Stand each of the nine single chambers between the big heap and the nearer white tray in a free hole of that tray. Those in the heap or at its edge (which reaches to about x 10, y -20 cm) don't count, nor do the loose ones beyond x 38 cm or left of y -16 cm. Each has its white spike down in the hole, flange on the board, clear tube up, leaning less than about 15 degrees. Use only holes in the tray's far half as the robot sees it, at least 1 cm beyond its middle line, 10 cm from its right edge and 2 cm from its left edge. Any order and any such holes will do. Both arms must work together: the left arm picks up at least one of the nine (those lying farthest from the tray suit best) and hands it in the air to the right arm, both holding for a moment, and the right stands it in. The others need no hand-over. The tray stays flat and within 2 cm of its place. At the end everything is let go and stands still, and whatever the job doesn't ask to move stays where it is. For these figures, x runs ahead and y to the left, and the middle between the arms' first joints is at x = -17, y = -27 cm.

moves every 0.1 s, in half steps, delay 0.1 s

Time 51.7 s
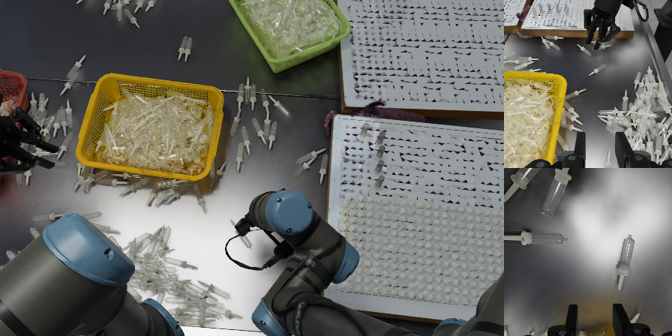C564 R499793365479591535421505439033 L403737374572569494492500400029

R470534466511510519500
R487518487504502506500
R496508492
hold
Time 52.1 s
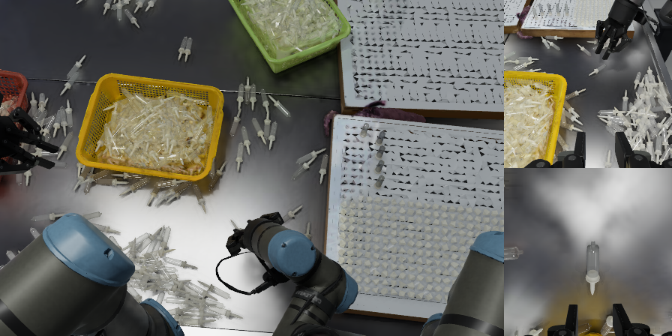C564 R493798359471586542417500444033 L403737374572569494492500400029

hold
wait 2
R500514500
R500530500
R500550500
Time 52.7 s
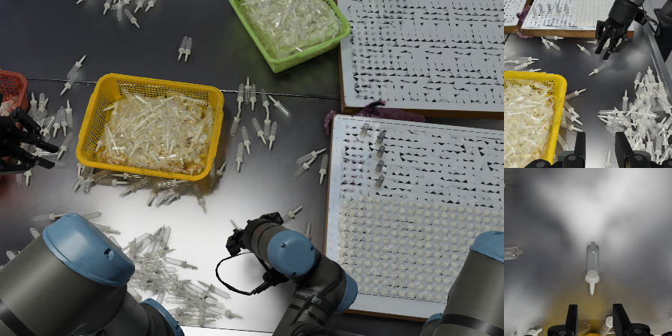C564 R493799359471586542418500443033 L403737374572569494492500400029

R500560500
R500560500
R500554500
R500540500
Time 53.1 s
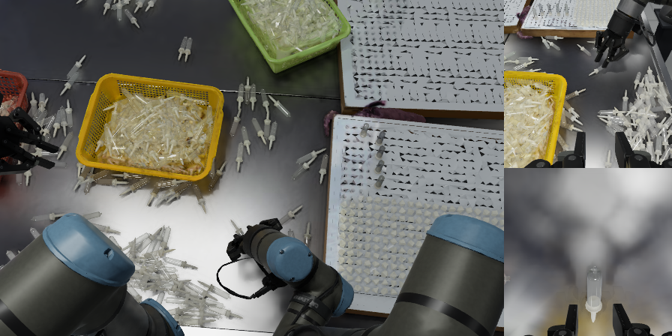C564 R493809359471586542418500443033 L403737374572569494492500400029

R500534500
R500518500500500500467
R500510498500500500467
R500502498500500500468
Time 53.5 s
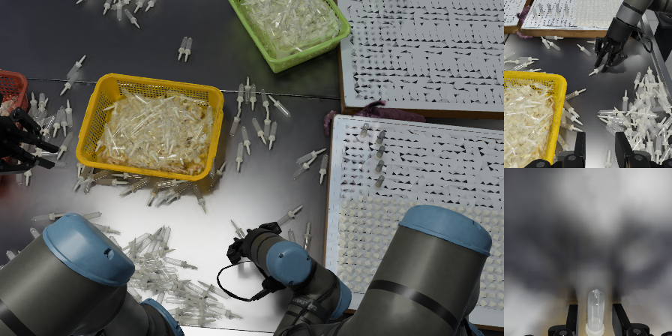C564 R493814359471586542418500443024 L403737374572569494492500400029

R500502500500500500485
R502502500500500500488
R502502500500500500488
R502476500498500498488
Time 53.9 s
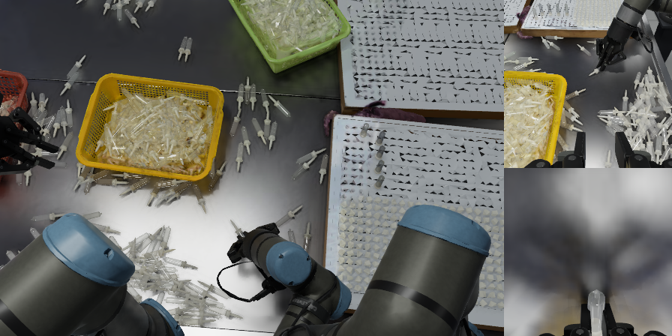C564 R493814359471586542418500443012 L403737374572569494492500400029

R500450500498498496490
R506410506487490481490
R506432506489490481490
R511412509482486469490
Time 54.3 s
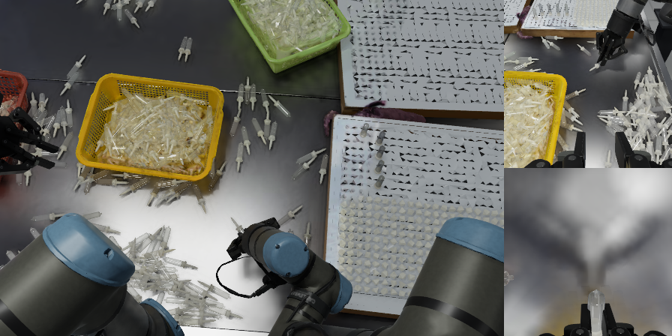C564 R494805359476589538420503441012 L403737374572569494492500400029

R533418522478484463490
R553388543471478452490
R584428561469476450490
R592452568471476452490
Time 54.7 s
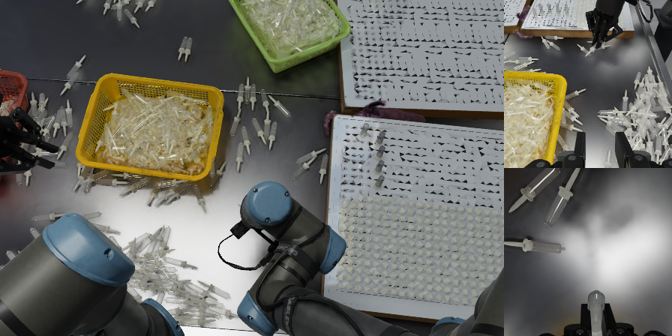C564 R501790364496597522429513431012 L403737374572569494492500400029

R603482576471476452490
R605490578471478452490
R607498579469478450490
R607498579469478450490
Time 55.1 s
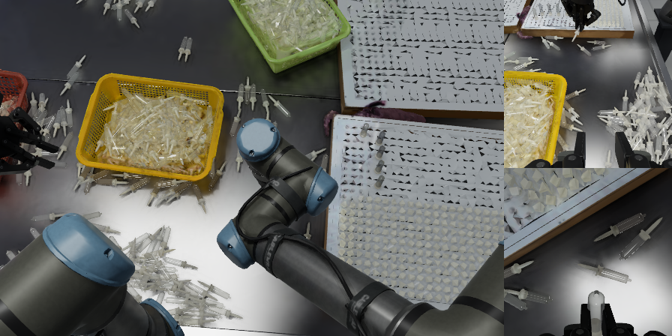C564 R519785377525597505445518418012 L403737374572569494492500400029

R605500580469476450490
R605500580471476450490
R605498582471476450490
R607498579471476450490
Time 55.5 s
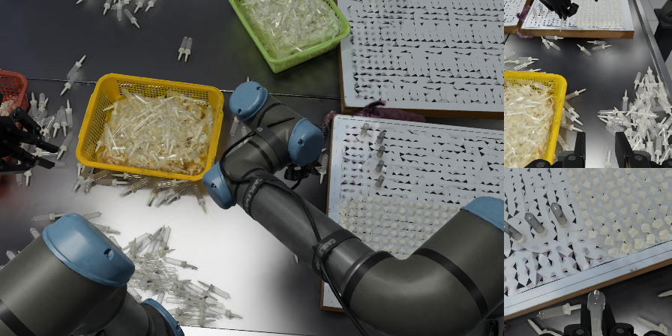C564 R538785391554584493464516408012 L403737374572569494492500400029

R607502581469476450490
R605508580471478450490
R595514574473480456490
R582520565475482459490
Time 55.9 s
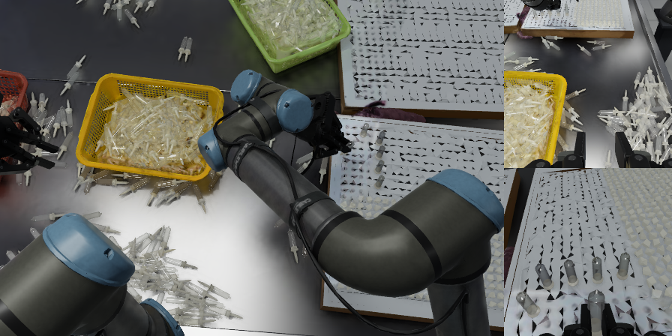C564 R557786406579561489482506402012 L403737374572569494492500400029

R559520544484488475490
R540522532493494486490
R519512515
R508508507
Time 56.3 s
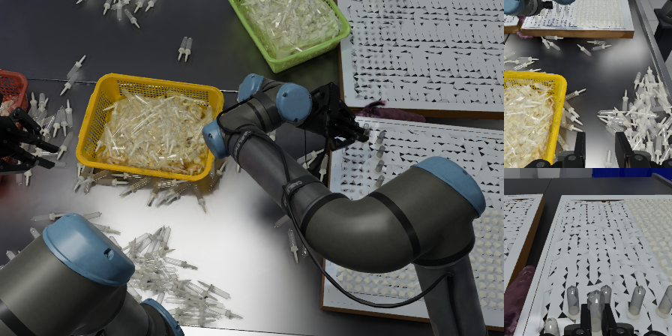C564 R568789414588547490489500401012 L403737374572569494492500400029

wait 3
R502506502
R502512500
R502516500
R500516498
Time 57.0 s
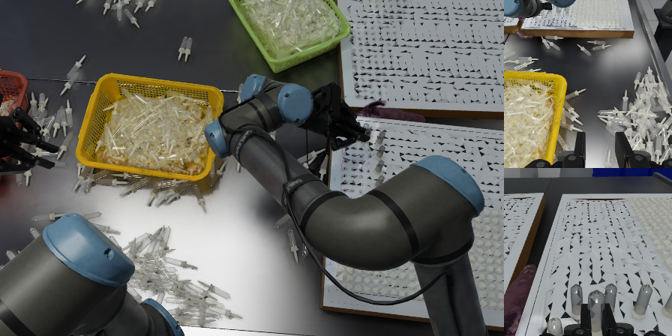C564 R568791414588547490489500401012 L403737374572569494492500400029

R500516500
R500518500
R500520500
R500522498
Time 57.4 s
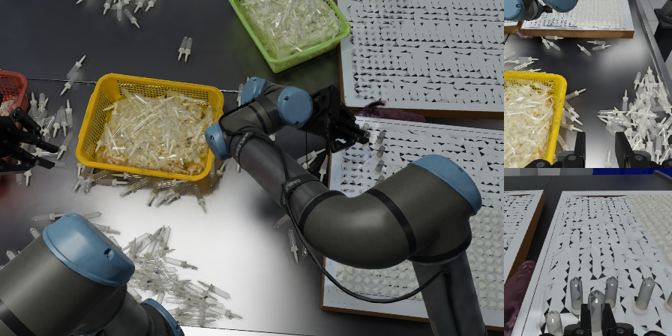C564 R568794414588547490489500401012 L403737374572569494492500400029

R502522498
R502524498
R500522500
R500520500
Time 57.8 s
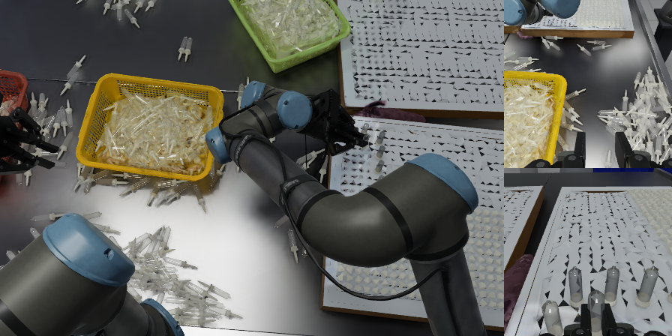C564 R568797414588547490489500401012 L403737374572569494492500400029

R500514500500500500515
R500508498500500500515
R502504498500500500515
R502502498498500500506
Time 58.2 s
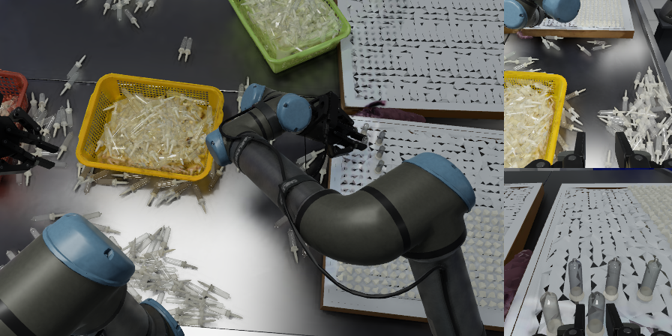C564 R568800414588547490489500401024 L403737374572569494492500400029

hold
hold
hold
hold
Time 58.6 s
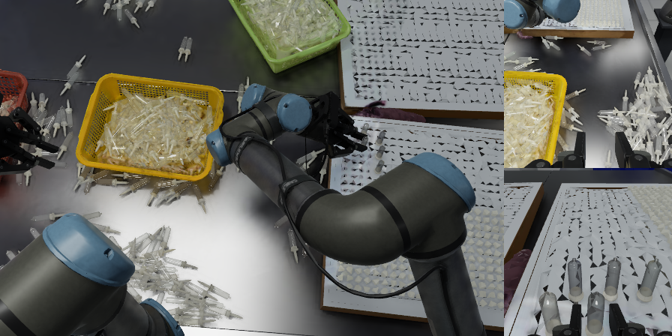C564 R568800414588547490489499401027 L403737374572569494492500400029

R488476501
R476452502
R451414493500498502500
R435394482498496504500
R430402466481478519500
